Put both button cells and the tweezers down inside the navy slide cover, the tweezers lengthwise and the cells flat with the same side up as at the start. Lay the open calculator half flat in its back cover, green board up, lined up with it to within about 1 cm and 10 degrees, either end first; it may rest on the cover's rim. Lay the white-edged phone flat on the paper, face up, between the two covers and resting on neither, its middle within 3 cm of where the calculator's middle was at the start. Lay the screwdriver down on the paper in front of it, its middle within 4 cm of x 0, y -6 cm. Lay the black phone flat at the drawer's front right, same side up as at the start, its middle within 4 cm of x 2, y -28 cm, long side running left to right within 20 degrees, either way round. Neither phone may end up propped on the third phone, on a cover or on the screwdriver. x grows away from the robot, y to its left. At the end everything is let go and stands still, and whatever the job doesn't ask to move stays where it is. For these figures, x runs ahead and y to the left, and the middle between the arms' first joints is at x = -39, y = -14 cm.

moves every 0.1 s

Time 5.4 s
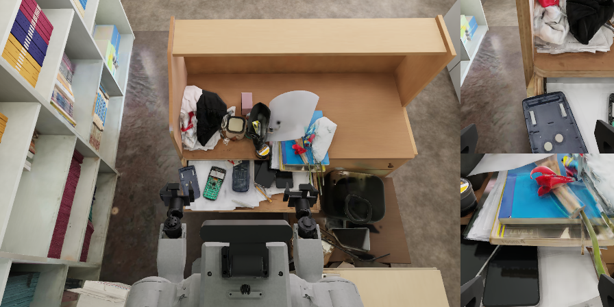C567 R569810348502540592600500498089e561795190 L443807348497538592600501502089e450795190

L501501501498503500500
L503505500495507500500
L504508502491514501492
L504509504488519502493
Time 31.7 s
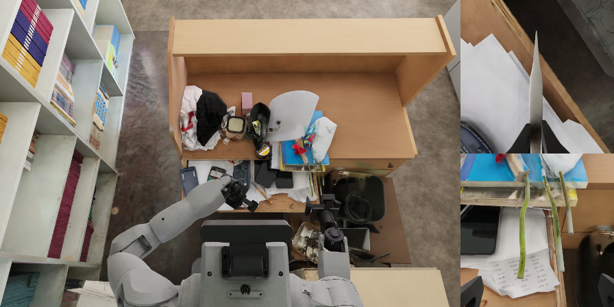C567 R589808333499553585600500501089e574788179 L508832333523597490438507422009e408787276

L499483534501531503493e502472555
L500487546502533503493e511471558
L504489553502535502493e518469560
L508490556502537502493e523467560
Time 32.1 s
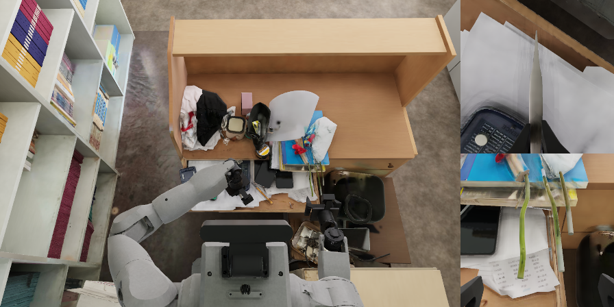C567 R589808333499553585600500501089e574788179 L507831345514598483413504450009e410779293

L510490557502538502493e527465560
L509490558503537502493e528464556
L508490558503536502493e528462553
L507490550503530502493e524464545
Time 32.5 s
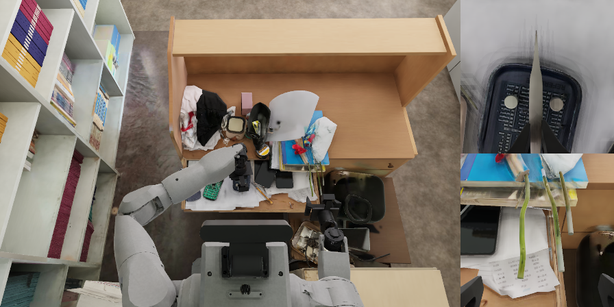C567 R589808333499553585600500501089e574788179 L508831360503598480401501489009e418769308

L507492542503524501493e520467537
L507496528502514500493
L505500515502505500493
L504506504e501488509
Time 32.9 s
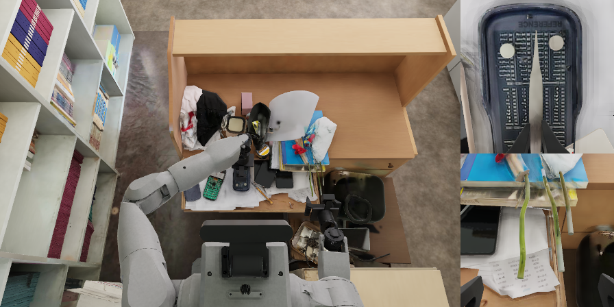C567 R589808333499553585600500501089e574788179 L510832369499598482400500507009e423762317

L503508499e499487510
L501502502
L502496508
L502500503
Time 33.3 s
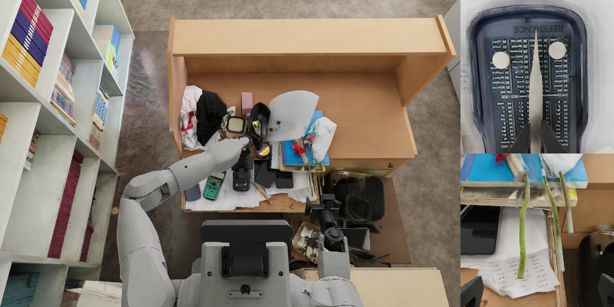C567 R589808333499553585600500501089e574788179 L509835369498598482400499507009e422759319

L503500501e500490507
L504498500e499489508
L503496502
L503497501
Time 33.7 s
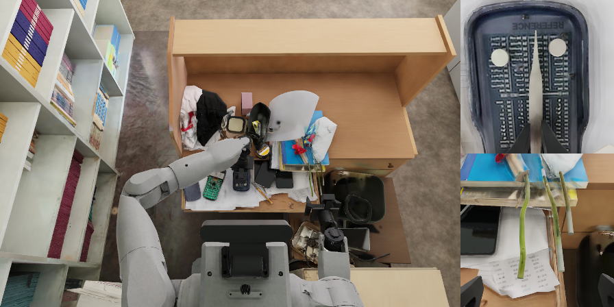C567 R589808333499553585600500501089e574788179 L509835369498598483400499508009e422757320

L504497501
L504497500
L503497499
L502498500
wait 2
L501499500500500499514
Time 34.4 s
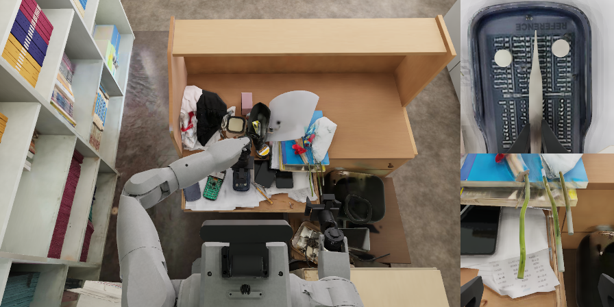C567 R589808333499553585600500501089e574788179 L510835369498598482400500507009e422757320

L500499500500500499514
L499500500500500500511
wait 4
L500497500
L500495500
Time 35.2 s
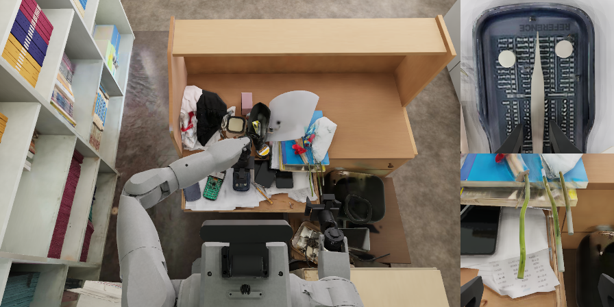C567 R589808333499553585600500501089e574788179 L510835369499598482400500507020e422757320

L500491500
L499489501
L497486501502502500500e492485507
L494485501504503500500e488483506
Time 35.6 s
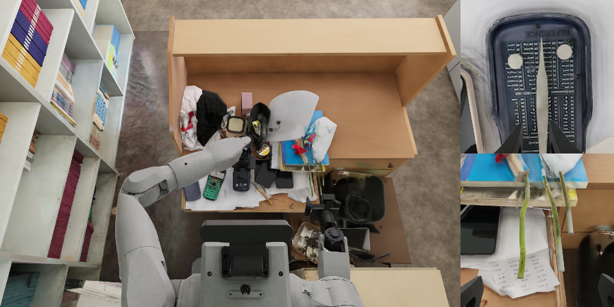C567 R589808333499553585600500501089e574788179 L511831368499598482400501509020e422755321

L482486497506505500514
L471490491507505500514
L454496481508506500528
L443499475508506500521
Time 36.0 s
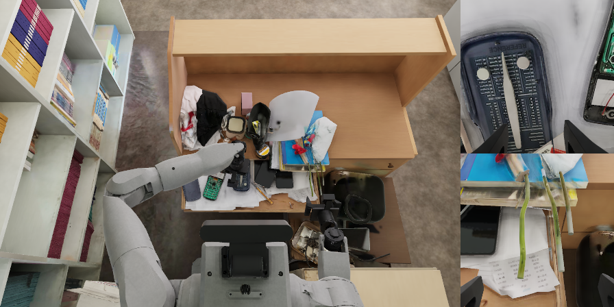C567 R589808333499553585600500501089e574788179 L501826364499600494402500519047e407750318

L441500473508507499528e438495464
L441501471508507499518e439494459
L449501472506507499519e448494462
L456500476505506499511e456492466
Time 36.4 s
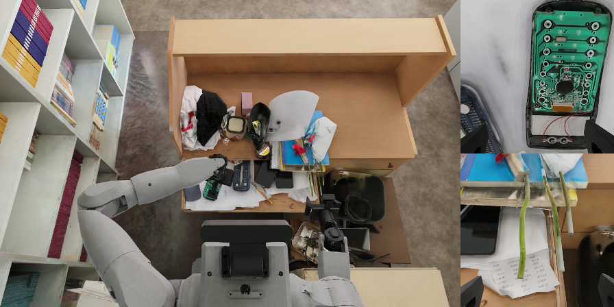C567 R589808333499553585600500501089e574788179 L483825355500600504404499527076e389748306

L469500484503503500510
L481501491501501500505
L494501495
L499502496
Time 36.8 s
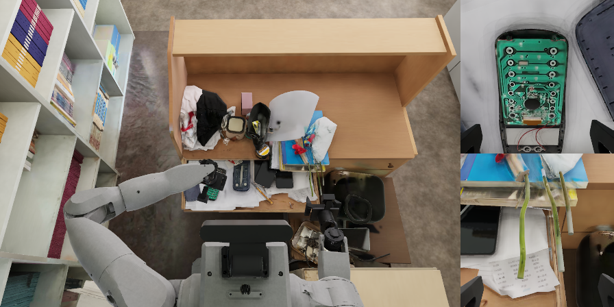C567 R589808333499553585600500501089e574788179 L476825352500600507404498529082e382746301

L500502497
L500502498
L500502499
L500502499
L501501499
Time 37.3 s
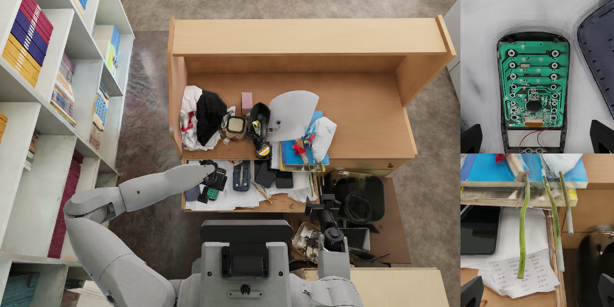C567 R589808333499553585600500501089e574788179 L476825352501600506404499529082e382746301

L500501500
hold
L501509503
L503516506
L502514504
L504513502
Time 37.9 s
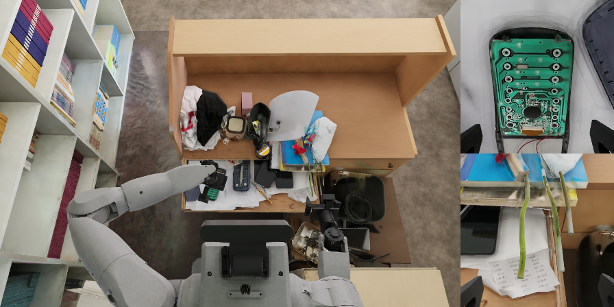C567 R589808333499553585600500501089e574788179 L477829354501600507404499529082e383748301

L503512504
L503512504500501500500
L503510503
L502506501
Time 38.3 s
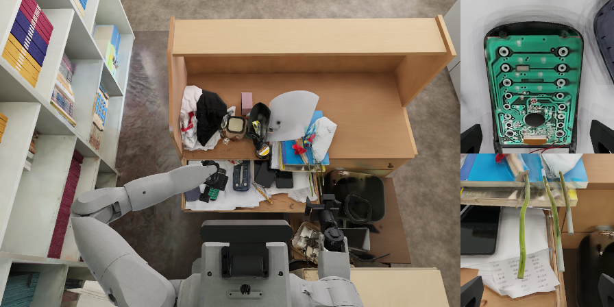C567 R589808333499553585600500501089e574788179 L477833355501600507405499530082e385750301

L502505500
L501507500
L500509500
L500508499
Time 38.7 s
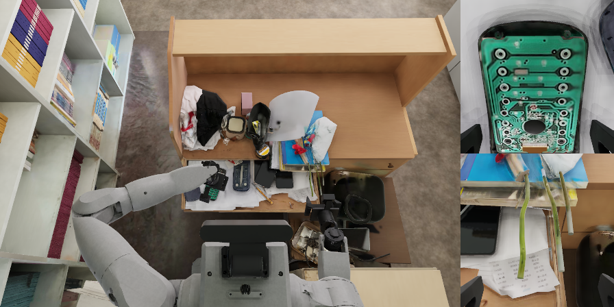C567 R589808333499553585600500501089e574788179 L477836355501600507405499530082e386751301

L501507499
L501504500
L501502500
hold
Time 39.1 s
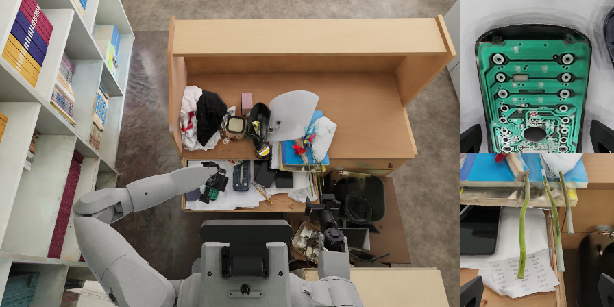C567 R589808333499553585600500501089e574788179 L478837355501600507405499530082e386751301

hold
hold
L501500500500500500479
L500500500500500500479
L500500500500500500489
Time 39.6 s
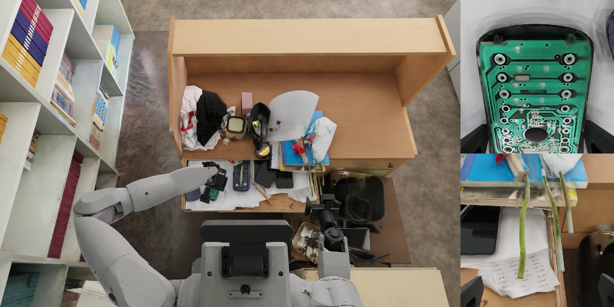C567 R589808333499553585600500501089e574788179 L478837355501600507405499530073e386751301

L500500500500500500490
L500500500500500500490
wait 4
L500497500
L500495500
L500491500
L499489500
L499485502501495500490
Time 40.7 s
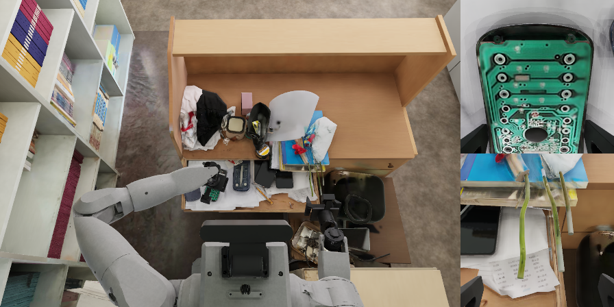C567 R589808333499553585600500501089e574788179 L479836354501600505405500530073e386751301

L498483503501490500490
L488485503501486499490
L477489503501484499490
L461494502500481500490
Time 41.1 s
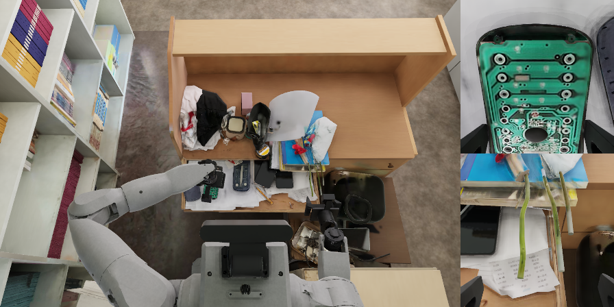C567 R589808333499553585600500501089e574788179 L474830355502600507401501510073e382749299

L452498500500478500490
L452500498500480500490
L455500498500482500490
L466500499500486500490
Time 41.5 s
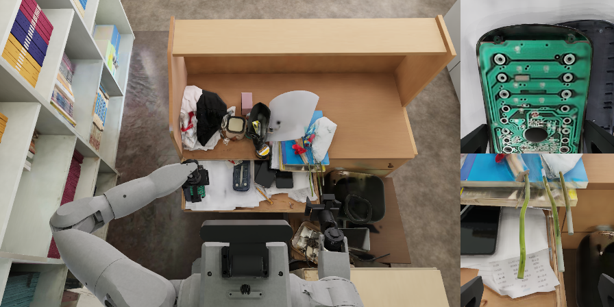C567 R589808333499553585600500501089e574788179 L457830355500600507401501484073e373746290

L474501499500489500490e487499482
L484505499500493499490e493503487
L491510497499496499490
L496511497
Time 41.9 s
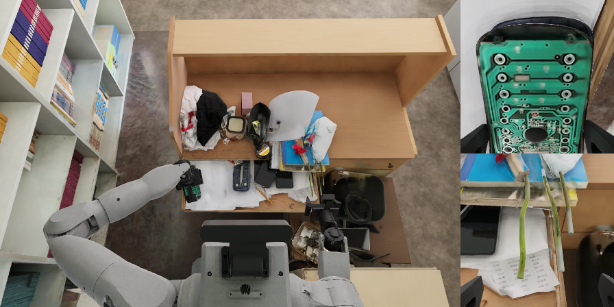C567 R589808333499553585600500501089e574788179 L451832354501600507403502475073e370746286

L498509499
L500506501
L501505500
L501504500
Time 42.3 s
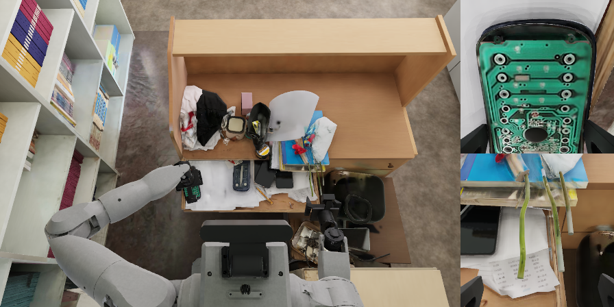C567 R589808333499553585600500501089e574788179 L451835354501600506403502475073e371746286

L500503500
hold
hold
hold
hold
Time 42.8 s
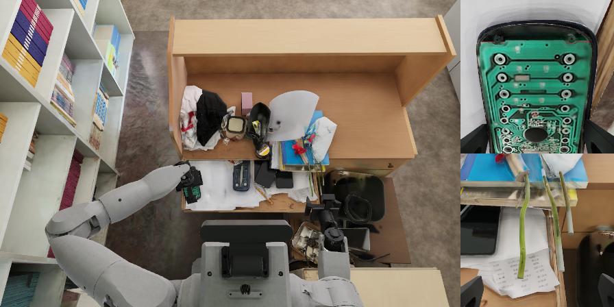C567 R589808333499553585600500501089e574788179 L451835354500600506403502475073e371747286

L500500500501500500514
L500500500500500500513
L500500500500500500510
hold
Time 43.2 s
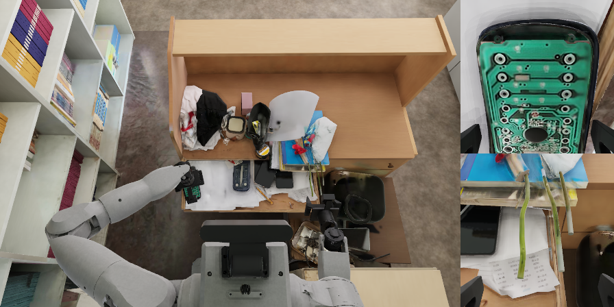C567 R589808333499553585600500501089e574788179 L451835355501600507403502475084e371747286

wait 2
L500498500
L500495500
L500491500
L499489500
L501484501499498500500
L499481503499495500500
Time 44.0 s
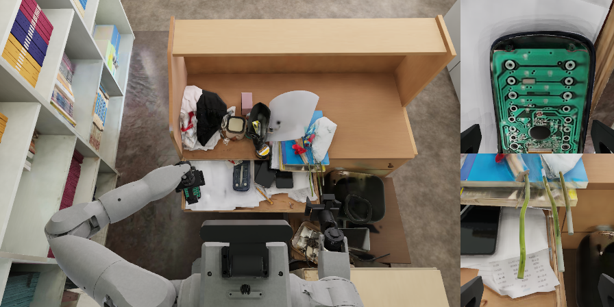C567 R589808333499553585600500501089e574788179 L452833353501600505403502474084e371746286

L510483503499494499500
L520488501498494499500
L536494498497494498490
L551497498497494497490
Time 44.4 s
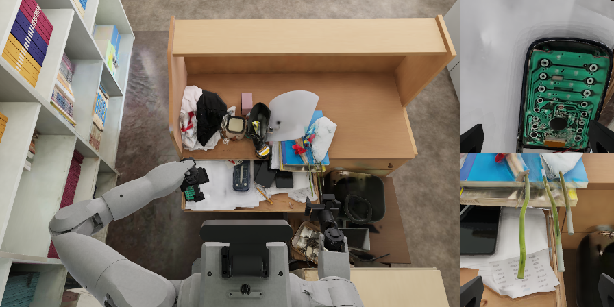C567 R589808333499553585600500501089e574788179 L460828353501600501407502464076e375748290

L562498497497493497485
L567499496496492497491e541530522
L570499495496492496486e545532520
L571502491495491496491
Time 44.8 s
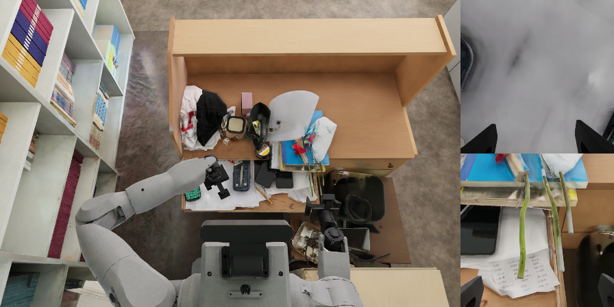C567 R589808333499553585600500501089e574788179 L485827353506600497412504452057e390758298

L570503489495491497487
L570501492496492496491
L567499494496492496487
L563499494496492496492
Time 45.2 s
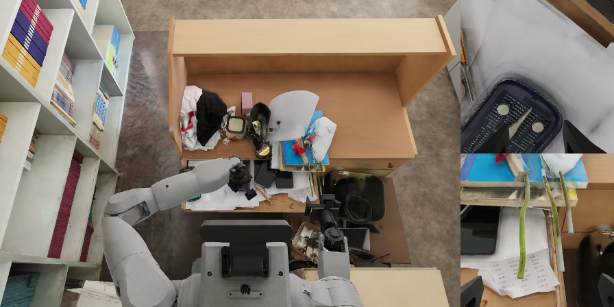C567 R589808333499553585600500501089e574788179 L511828350511599493420504441039e408767305

L555499494497493497491
L548499494497494497495
L536500496498495498494
L527500497498496498500e520501508
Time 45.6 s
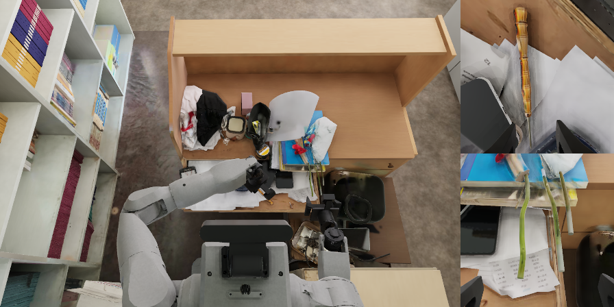C567 R589808333499553585600500501089e574788179 L528828347516598490425505434030e421771308

L519500498499498499500e513498507
L513499500500498500500
L506497504
L502498504
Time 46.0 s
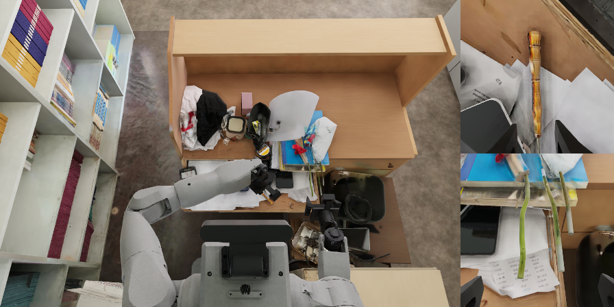C567 R589808333499553585600500501089e574788179 L532829346516598489426504432029e424771309

L501498503
L500498503
L500498503
L500498503
L500498503
L500499502
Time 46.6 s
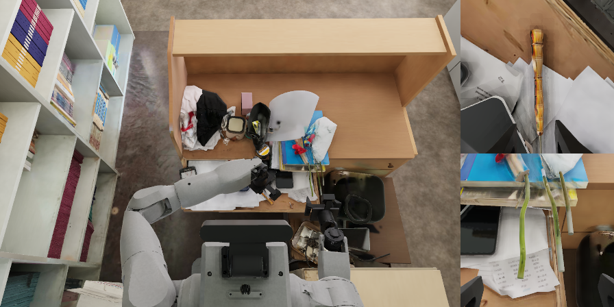C567 R589808333499553585600500501089e574788179 L532828347516598489427504432029e424771309

hold
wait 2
L503507497
L504514494500499499500
L504512494
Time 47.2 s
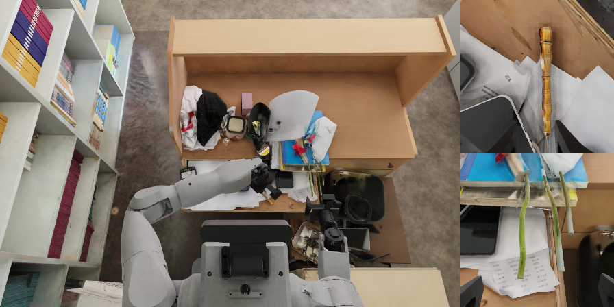C567 R589808333499553585600500501089e574788179 L533830348517598491427506431029e425772309

L502513491
L503513493499499500500
L504512493
L503510493
